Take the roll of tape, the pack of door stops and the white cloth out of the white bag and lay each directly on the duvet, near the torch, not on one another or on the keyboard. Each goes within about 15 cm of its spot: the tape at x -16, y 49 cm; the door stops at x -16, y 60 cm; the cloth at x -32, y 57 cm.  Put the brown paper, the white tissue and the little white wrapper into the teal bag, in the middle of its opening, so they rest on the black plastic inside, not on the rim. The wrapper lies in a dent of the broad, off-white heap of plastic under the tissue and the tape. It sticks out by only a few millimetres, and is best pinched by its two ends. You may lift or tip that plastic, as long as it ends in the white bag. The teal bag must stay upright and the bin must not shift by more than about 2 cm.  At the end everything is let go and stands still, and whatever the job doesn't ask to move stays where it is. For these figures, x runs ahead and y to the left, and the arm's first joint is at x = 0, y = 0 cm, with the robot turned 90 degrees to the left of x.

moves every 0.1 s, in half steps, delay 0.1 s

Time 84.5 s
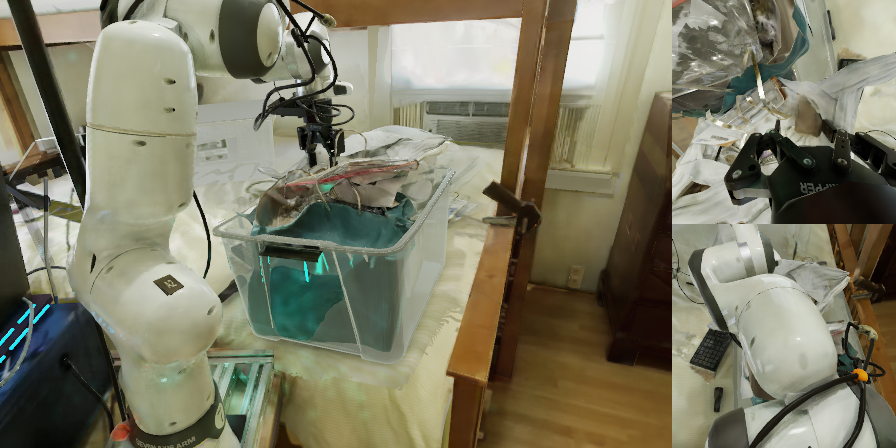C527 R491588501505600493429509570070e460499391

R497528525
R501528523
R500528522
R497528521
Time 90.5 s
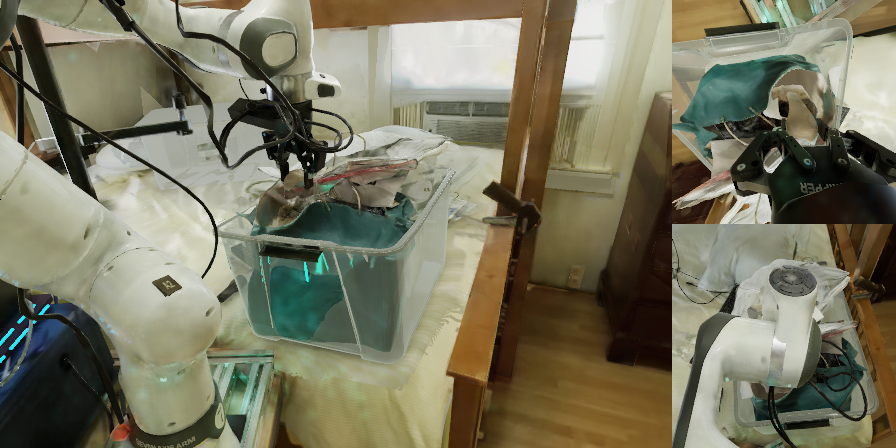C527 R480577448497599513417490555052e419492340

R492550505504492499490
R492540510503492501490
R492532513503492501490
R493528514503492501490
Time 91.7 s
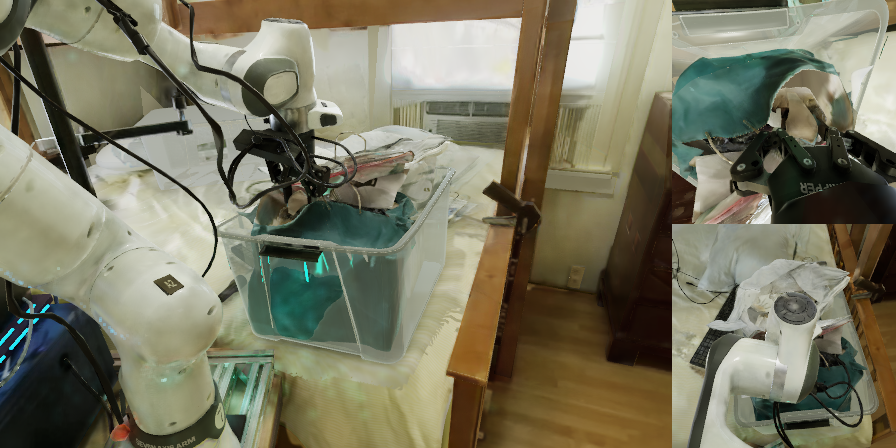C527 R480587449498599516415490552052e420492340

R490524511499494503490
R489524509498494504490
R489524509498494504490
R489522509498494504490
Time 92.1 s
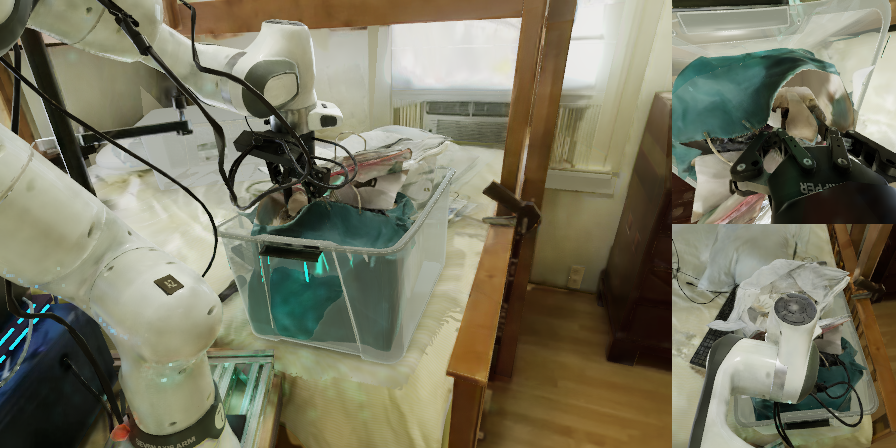C527 R480588449498599516415489551052e420491340

R489518509
R489518509
R491518508
R491518508
R491518508
R491518508
R491518508
R491518508
R491518508
R491518508
R491518508499496503514
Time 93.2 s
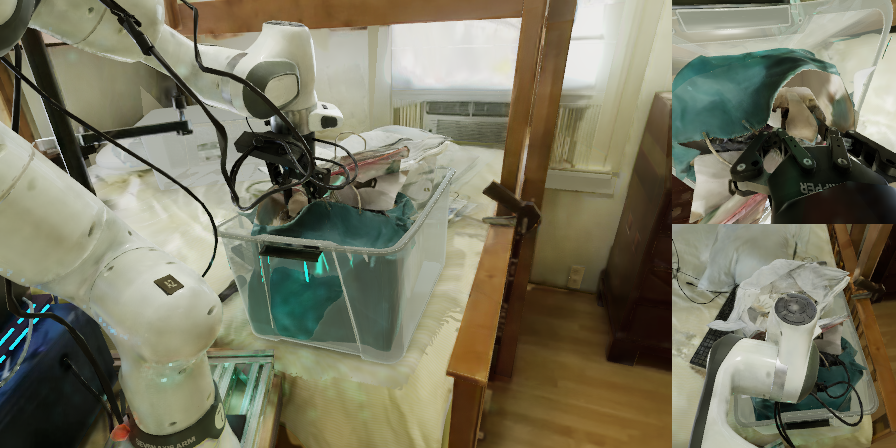C527 R480588449497599516414489551052e421491341

R491518508499496503510
R491518508499496503510
R493518507
R496514505
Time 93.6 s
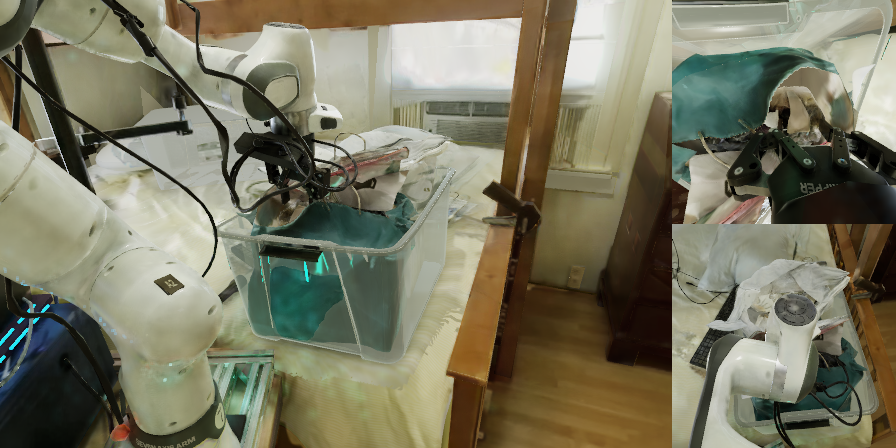C527 R480589449497599517414489550063e421491341

R495512503
R495512503
R495512503
R495512503
R495512503
R495512503
R495512503
R495512503
R495512503
R495512503
R495512503
R495512503
R495512503
R495512503
R495512503
R495512503
R495512503
R495512503
R495512503
R492468495
R491424489
R492392491494510502500
R495364496491524501500
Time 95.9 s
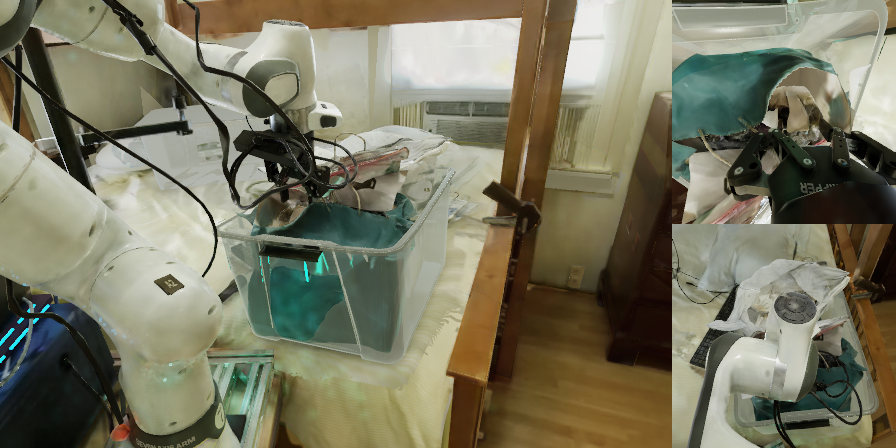C527 R479586450496599516414488550063e420491341

R504362507487538502500
R511372514483546499500
R519404533475550495500
R525430553468550492500
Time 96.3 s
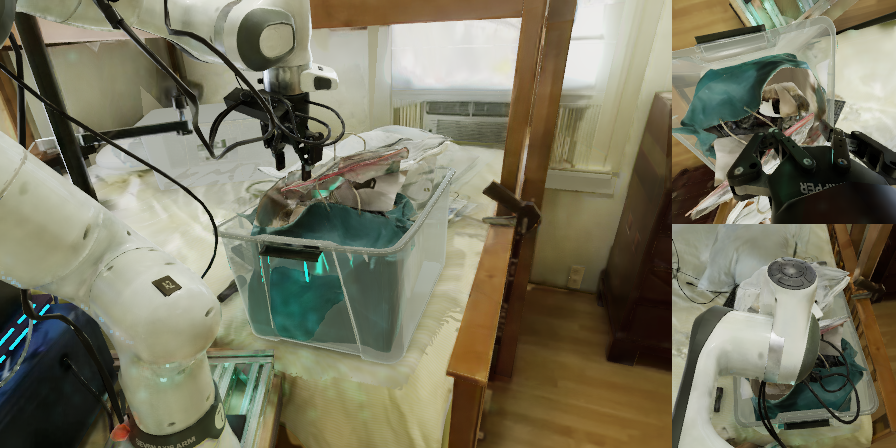C527 R479570451496599514423488563063e419492341

R529456574466548491500
R534472590466548491500
R531480570473536496500
R534480574473536496500
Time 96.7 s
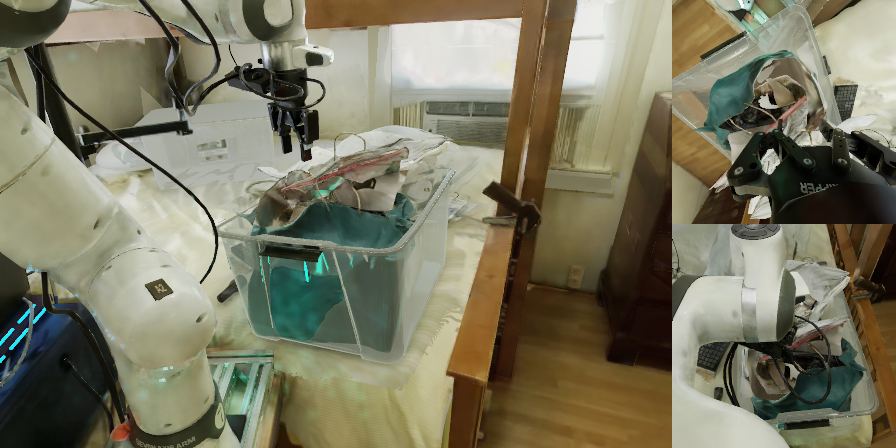C527 R481565461502600502439500579063e425490352

R536476577472540494500
R529472560477532494500
R530472571477536494500
R533474576474540493500
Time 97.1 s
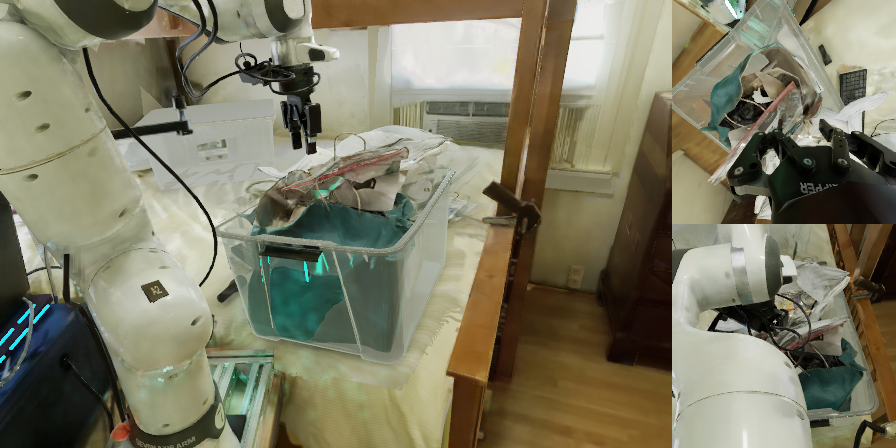C527 R484566471504600491451510587063e437489365

R529472560480534494500
R534476564478536495500
R539480563474540493500
R550484565472546487515
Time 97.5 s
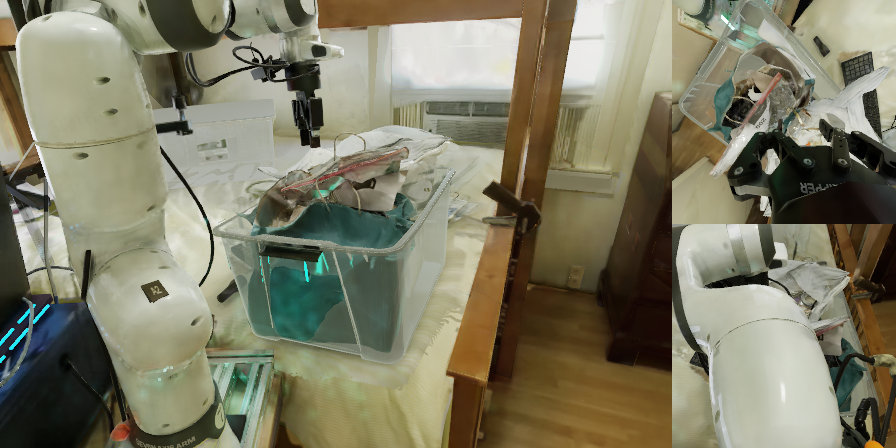C527 R487566479505598480465520592063e450493378

R557492570473548484515
R568504556476546482512
R571508540478544481500
R569506522482538480500
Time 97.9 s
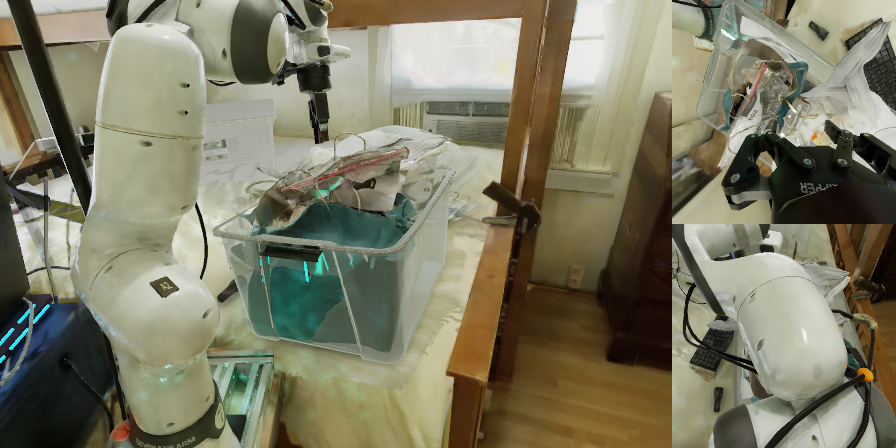C527 R494568487507594467485533593078e462502393

R560498511486534483500
R550490503487528484500
R541482497491524487500
R537478495491520487500
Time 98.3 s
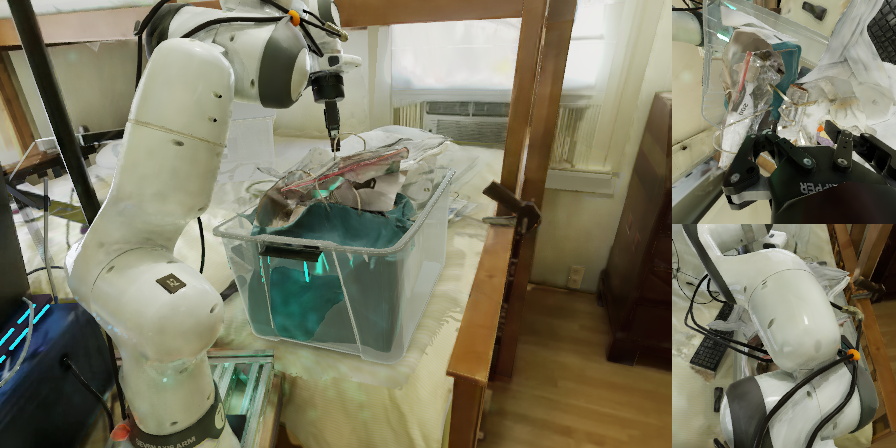C527 R501574490508591460499540592078e467510402

R533478493492518488500
R531478492492518488500
R531480492492516488500
R531482492492516488500
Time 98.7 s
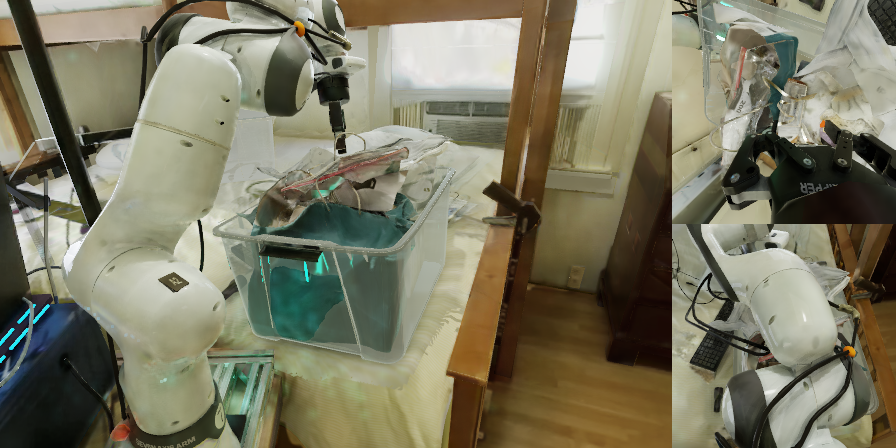C527 R504575490509590457505543590078e468513406

R526480493493514490500
R521476491497512492500
R517472489497510492500
R514470489497510492500
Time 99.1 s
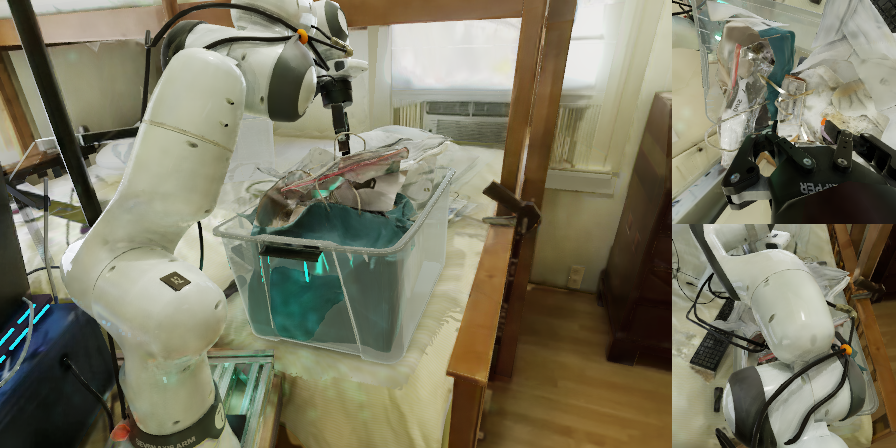C527 R506576490509589455508544589078e469515408

R514468489498510494500
R514470489498508494500
R512474490497506495500
R507484493498504497500
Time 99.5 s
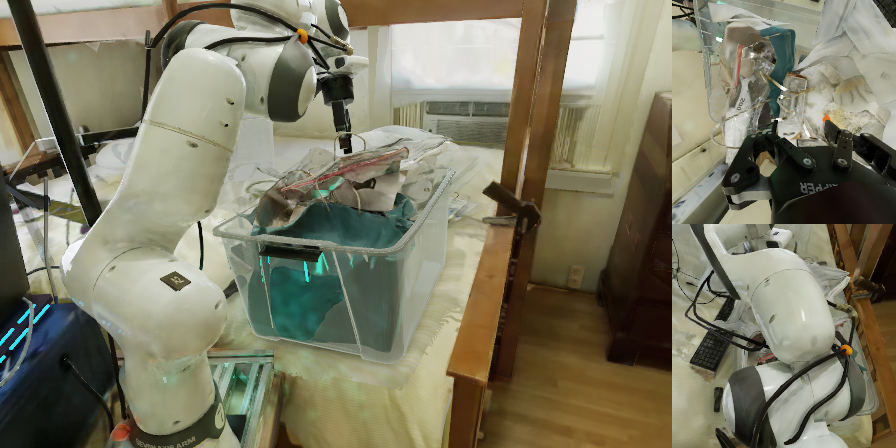C527 R507574490510589455511544589078e469515408

R503492498
hold
R501504502
R500506500
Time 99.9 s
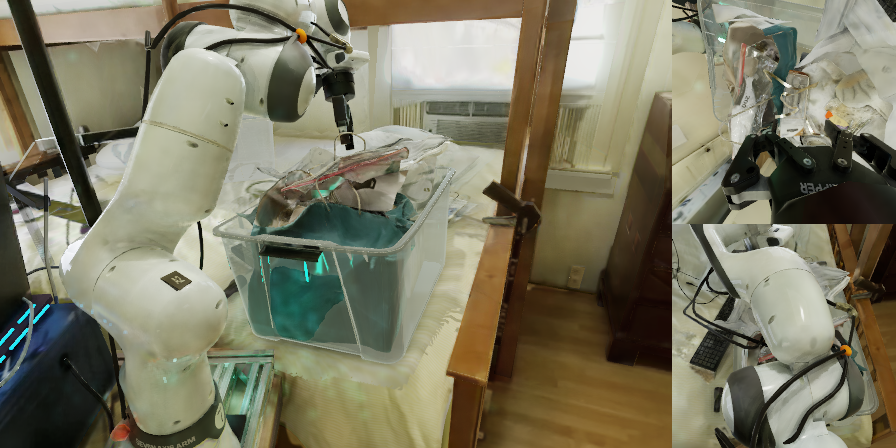C527 R508572489510588454513544589078e468515408

hold
hold
hold
hold
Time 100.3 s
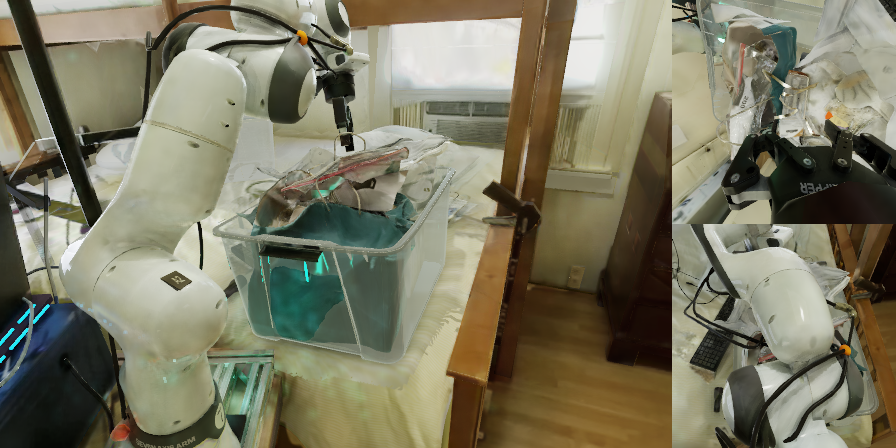C527 R508573489510588454513545588078e469516408

hold
R503524486
R507546474500502500500
R507558467
R507560460
R503550460
R497540462
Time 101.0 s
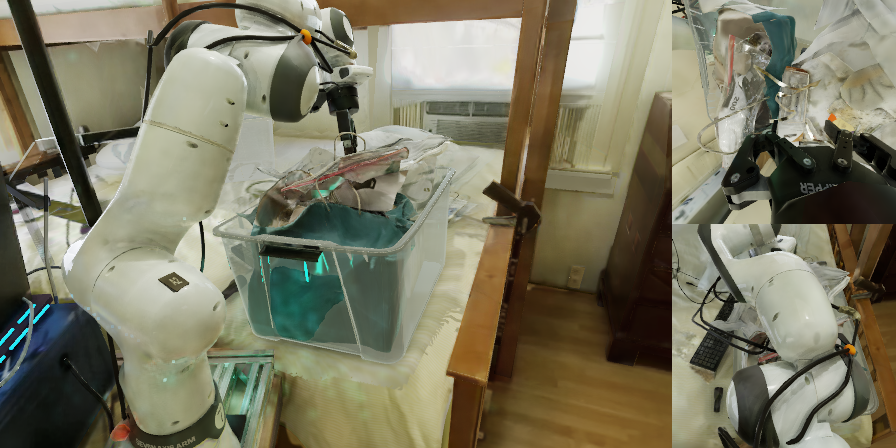C527 R510580487510587452514546588078e470515407

R492530465
R489524469
R489520472
R491520475506502501500
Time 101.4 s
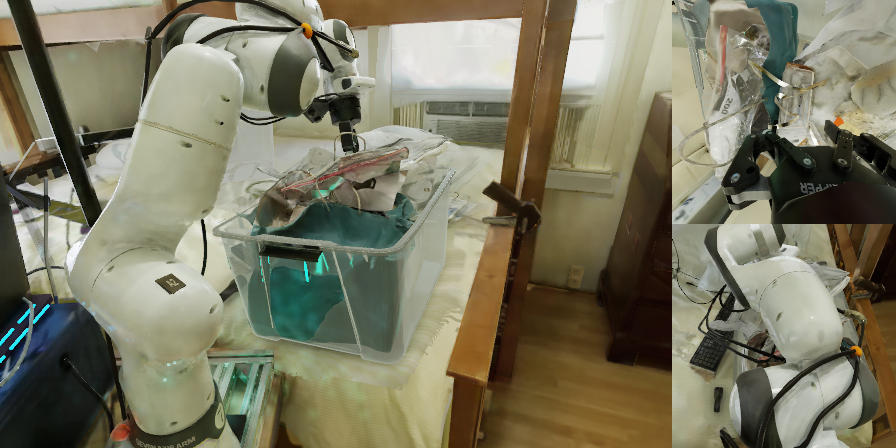C527 R511585484511587452514546587078e470512404

R492520477506502501500
R492520477504502502500
R490518478
R489512483504502502500
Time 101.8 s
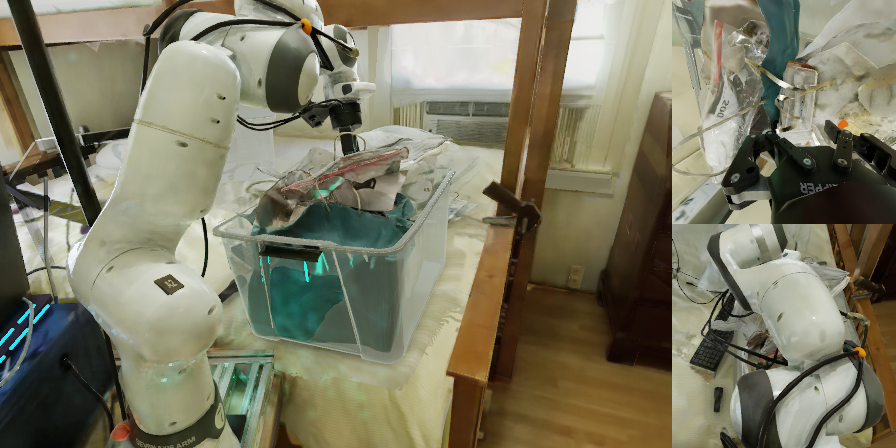C527 R511588482511587452514546587078e470511402

R489508486507502503500
R490504488507502503500
R491504489507502503500
R491502489
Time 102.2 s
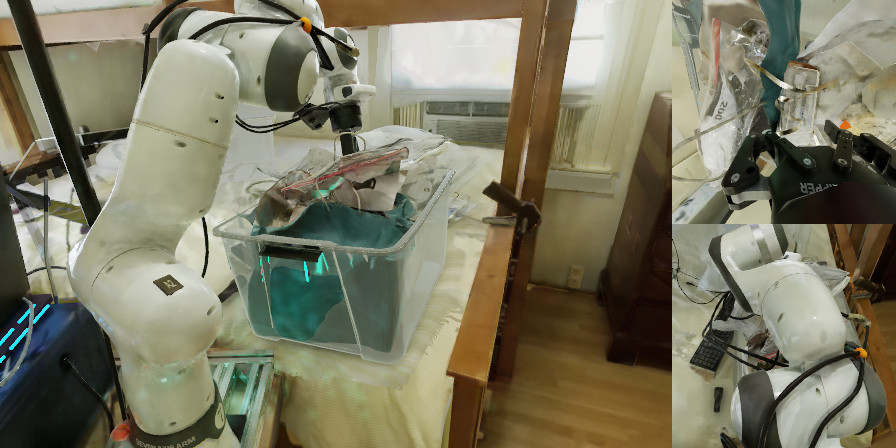C527 R511589481511587452514546588078e470510401

R489504490
R491502489
R492502488
R495502492
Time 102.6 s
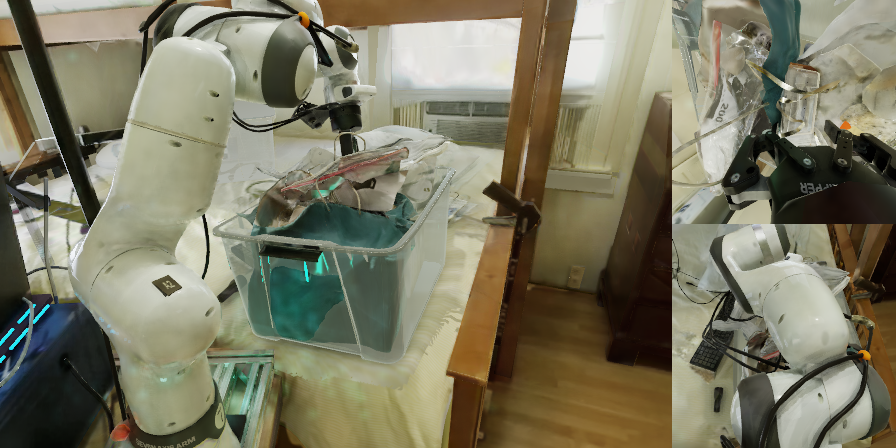C527 R510589481509588454515544588078e470509400

R496502498
hold
R499502503
R501502504
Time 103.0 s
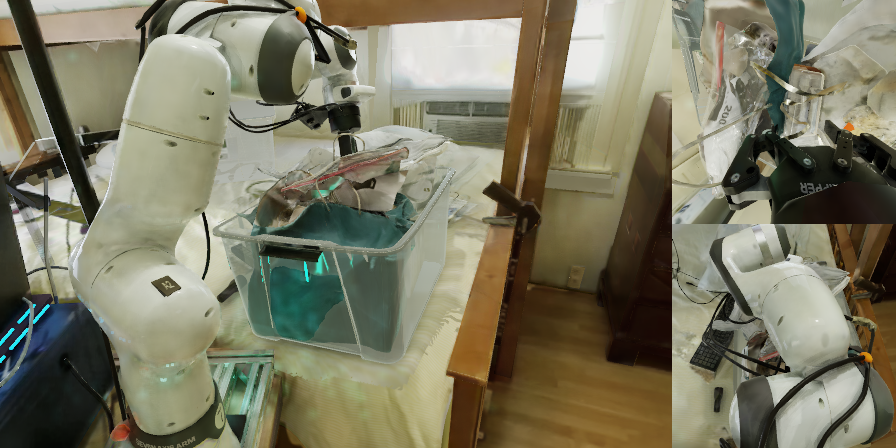C527 R510589479510588454515544589078e469507398

R501502504
R501502504
R501502504
R501502504
R501502504
R501502504
R501502504500500500460
R501502504500500500460
R501502504500500500460
